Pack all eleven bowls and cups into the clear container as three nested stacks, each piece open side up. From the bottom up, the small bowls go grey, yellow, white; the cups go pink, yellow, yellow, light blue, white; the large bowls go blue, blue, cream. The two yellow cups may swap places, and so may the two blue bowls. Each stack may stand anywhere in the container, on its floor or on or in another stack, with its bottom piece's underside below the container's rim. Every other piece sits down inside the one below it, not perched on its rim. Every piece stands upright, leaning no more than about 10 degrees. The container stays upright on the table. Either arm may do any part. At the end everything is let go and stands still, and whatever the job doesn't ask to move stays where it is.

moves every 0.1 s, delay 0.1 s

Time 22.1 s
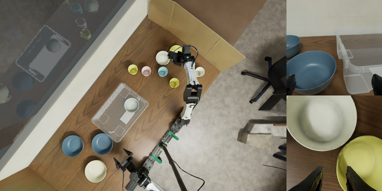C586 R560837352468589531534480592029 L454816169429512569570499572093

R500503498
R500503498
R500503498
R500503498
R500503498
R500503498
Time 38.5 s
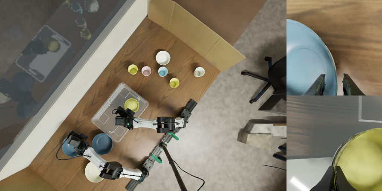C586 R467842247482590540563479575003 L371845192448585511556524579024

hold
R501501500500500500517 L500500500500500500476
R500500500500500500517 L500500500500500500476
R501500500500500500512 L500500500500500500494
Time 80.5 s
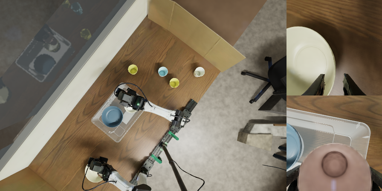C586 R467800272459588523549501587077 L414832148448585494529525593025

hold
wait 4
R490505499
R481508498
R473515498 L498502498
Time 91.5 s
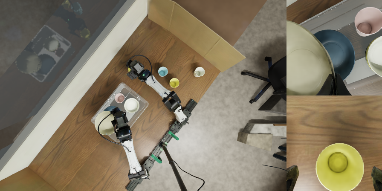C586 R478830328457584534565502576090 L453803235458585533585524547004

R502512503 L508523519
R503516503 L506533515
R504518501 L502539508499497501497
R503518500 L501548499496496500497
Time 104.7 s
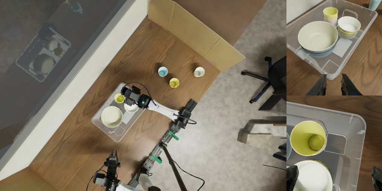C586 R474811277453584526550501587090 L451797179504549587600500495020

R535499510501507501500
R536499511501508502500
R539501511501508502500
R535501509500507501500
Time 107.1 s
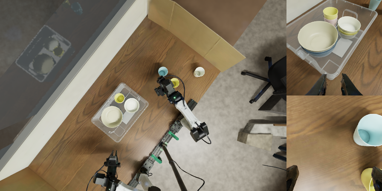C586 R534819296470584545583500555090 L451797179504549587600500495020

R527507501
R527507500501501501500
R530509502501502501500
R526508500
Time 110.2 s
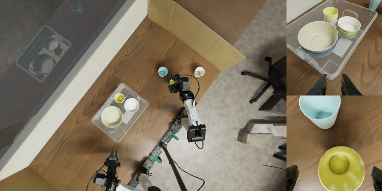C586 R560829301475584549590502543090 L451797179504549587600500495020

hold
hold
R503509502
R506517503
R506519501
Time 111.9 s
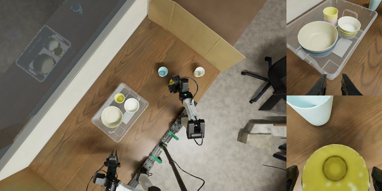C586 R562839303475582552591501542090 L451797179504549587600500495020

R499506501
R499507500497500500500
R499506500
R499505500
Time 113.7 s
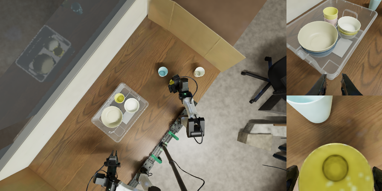C586 R562841303476583550591502542090 L451797179504549587600500495020

hold
hold
hold
R500500500500500500477
R500500500500500500477
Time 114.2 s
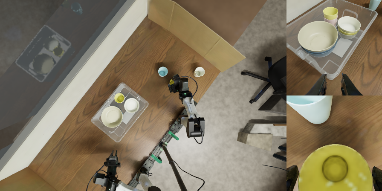C586 R562841303476583550591502542078 L451797179504549587600500495020

R500500500500500500489
R500500500500500500491
R500500500500500500491
R500500500500500500491
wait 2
R500486505
R499473509
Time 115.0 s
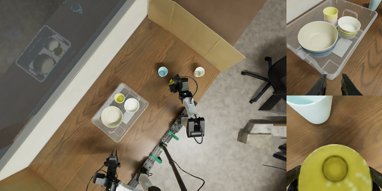C586 R562840303476584549591502542077 L451797179504549587600500495020

R495452509501499500490
R492440505
R484432501504496500490
R478430499506495501490
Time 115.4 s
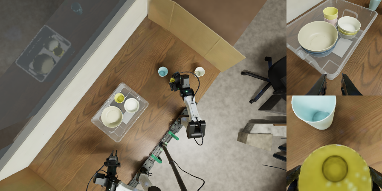C586 R559825305474585545590503544077 L451797179504549587600500495020

R468438494505493500490
R461446489504492500490
R461459486503493500490
R466469485503495500490
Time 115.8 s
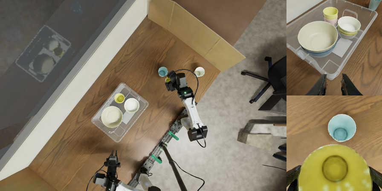C586 R545806302467584544583503556077 L451797179504549587600500495020

R470479484502496499490
R470483485502495499490
R469486486502495499490
R468490486501495499490
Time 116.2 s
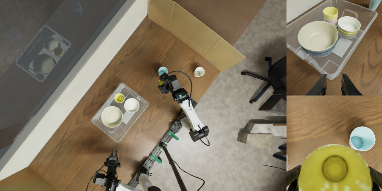C586 R532800296462583542577503564077 L451797179504549587600500495020

R467496487500495498490
R467500488500495498490
R467501489500495498490
R467500490500495498490
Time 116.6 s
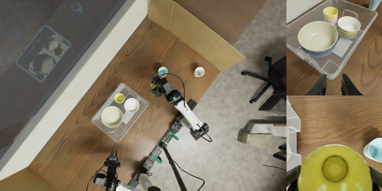C586 R519800291459583536570503572077 L451797179504549587600500495020

R465498491501495499490
R465498492502494499490
R464498492502494499490
R464498492502494499490
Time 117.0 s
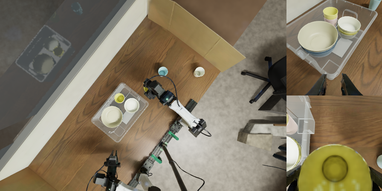C586 R505800287455584532562503579077 L451797179504549587600500495020

R464499492502494499490
R464499492502494499490
R464499492502494500490
R463499492502493500490
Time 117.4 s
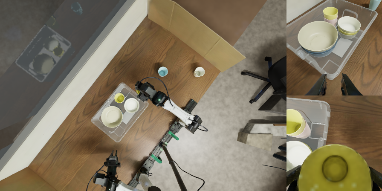C586 R492800283452584527553503585077 L451797179504549587600500495020

R463499492502493499490
R462499492502493499490
R466500492501493499490
R472501493501494499490
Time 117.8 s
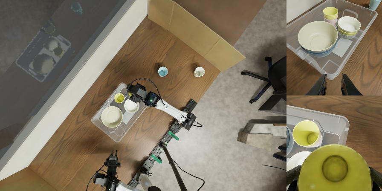C586 R478799279449583523545503589077 L451797179504549587600500495020

R478501494501495498490
R487501495501496498490
R489501496501496498490
R490502496501497498490
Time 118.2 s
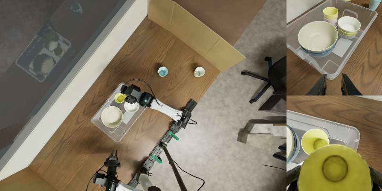C586 R472799278448583521542503591077 L451797179504549587600500495020

R489502496502496499490
R491503496501496498490
R493502497501497498490
R492501497501497499490
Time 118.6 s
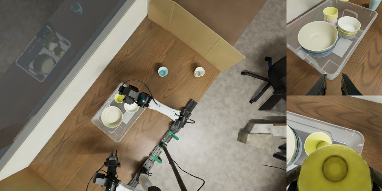C586 R467799277448583520539503592077 L451797179504549587600500495020

R493502496501497499490
R493503496501496498490
R495503497501497498490
R498503497501497498490
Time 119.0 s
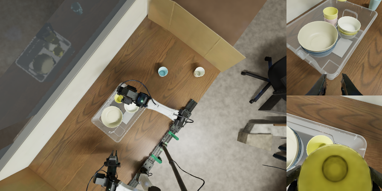C586 R465799276448583519538503593077 L451797179504549587600500495020

R500503498
R501502498
R501502498
R501502498
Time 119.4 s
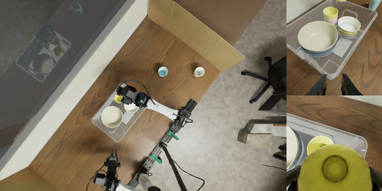C586 R465800276448583519537502593077 L451797179504549587600500495020

R500502499
hold
hold
hold
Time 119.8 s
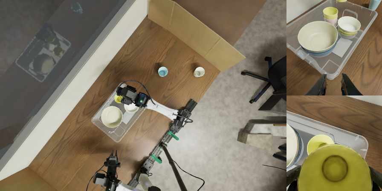C586 R465800276448584518536501593077 L451797179504549587600500495020

hold
hold
R491500496
R482500492
R476502489
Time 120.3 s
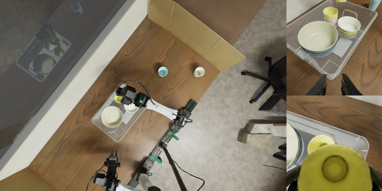C586 R462800274448583517534501594077 L451797179504549587600500495020

R475505489
R481513494500504500490
R486521496500505500490
R493529501500505500490
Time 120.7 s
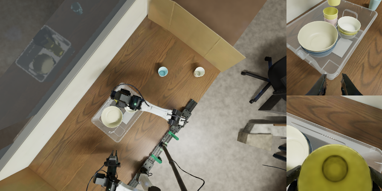C586 R454801270446582517532502595077 L451797179504549587600500495020

R501540502499505498490
R507549502499505495490
R509548502499504496490
R508546502499504496490
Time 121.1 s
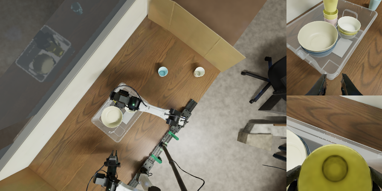C586 R452812270445582518533502594077 L451797179504549587600500495020

R509545501499504496490
R508538502499504497490
R508536502499503496490
R506527502499503496490
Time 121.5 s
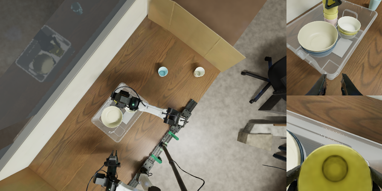C586 R452821270445582518533502594077 L451797179504549587600500495020

R504519503499503497490
R504514503499503497490
R502511503500503498490
R502509503500503498514
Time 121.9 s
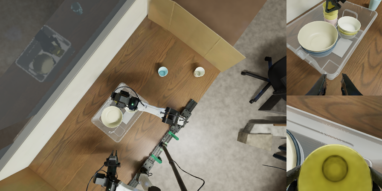C586 R452824270447583517533502594077 L451797179504549587600500495020

R502507503500503499514
R502505503500503499510
R502504503500503500500
R502504503500503500500
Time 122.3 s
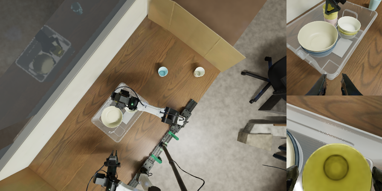C586 R452825270447583517533502594090 L451797179504549587600500495020

R502504503500503499500
R496491505500503499500
R488477508
R495460513500503501500
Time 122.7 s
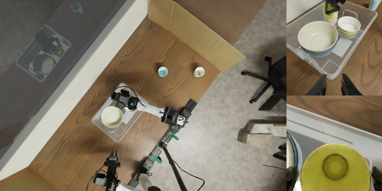C586 R451824271450585517535501594090 L451797179504549587600500495020

R507449517501505503500
R524460518501506503500
R536467522502507504500
R536471519502507504500
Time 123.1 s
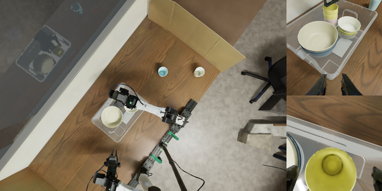C586 R455816274452585519538502592090 L451797179504549587600500495020

R538478518502507503500
R540486518501507502500
R533492515501506501500
R533492518501506502500
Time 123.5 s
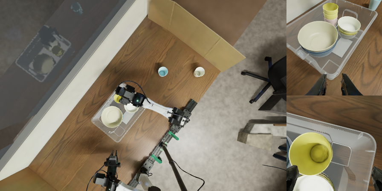C586 R465813280453585523545501589090 L451797179504549587600500495020

R534493519501506503500
R542495523501507502500
R543495524501507502500
R541496521501506502500
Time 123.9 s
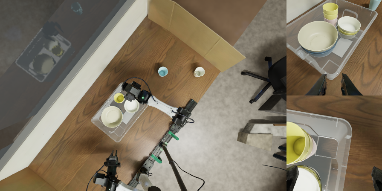C586 R476814287455585527553501585090 L451797179504549587600500495020

R540497520501505502500
R540498519501505502500
R541498519501505502500
R540499518501504502500
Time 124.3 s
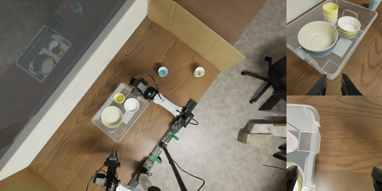C586 R488816295458585532561501579090 L451797179504549587600500495020

R540499518501504502500
R539500517501504502500
R539500517501504502500
R538500516501504502500
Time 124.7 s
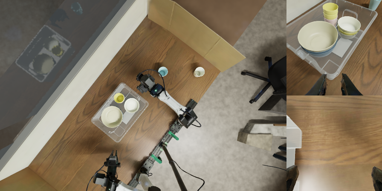C586 R502819304461585536568501573090 L451797179504549587600500495020

R538500516501504502500
R538500516501504502500
R538500516501504503500
R538500516501503503500
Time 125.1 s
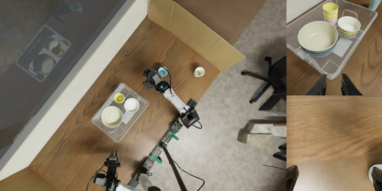C586 R513821310464585539574501567090 L451797179504549587600500495020

R537501515501503502500
R536501515502503502500
R535502514502503502500
R525501507
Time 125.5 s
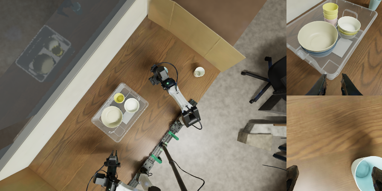C586 R524823318466584542579501561090 L451797179504549587600500495020

R522503505501500501500
R519504505500500501500
R522506506500501501500
R517506504
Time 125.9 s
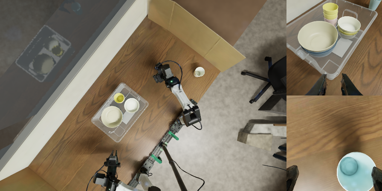C586 R531823322468583545581500558090 L451797179504549587600500495020

R513510501499500501500
R510514499
R510516498
R510516497497499500500
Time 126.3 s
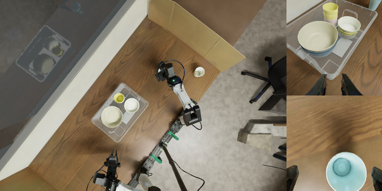C586 R534824324468583546582500557090 L451797179504549587600500495020

R509514497
R509513498
R509514498498499501500
R508513497
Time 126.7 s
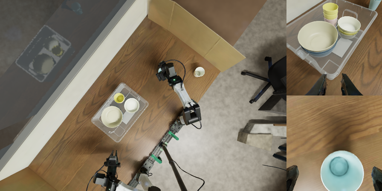C586 R536826325469583547583500556090 L451797179504549587600500495020

R506511495
R504509494
R503508494
R503507494
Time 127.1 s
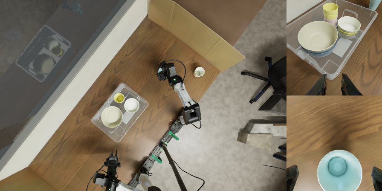C586 R537828325468583546583501556090 L451797179504549587600500495020

R503505496
R501502498
hold
hold
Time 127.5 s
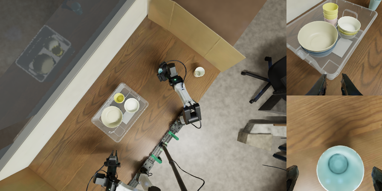C586 R537829324467584544582502557090 L451797179504549587600500495020

hold
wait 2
R503508502
R505516504
R506517502
